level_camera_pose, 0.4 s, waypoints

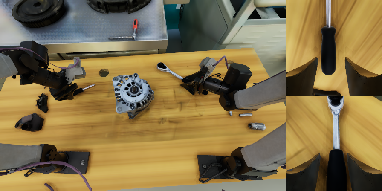R 186 522 305, -78 27 57, 59 2 80, 47. L -345 510 244, 27 95 17, 49 2 -87, 48. Camera 541, -2 91 41, 100 3 0
R546631326422527557559502580047 L414627311527595517549502413048

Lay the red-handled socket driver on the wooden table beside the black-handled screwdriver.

R546615323422526557561511579053 L417607317528592526554507416048
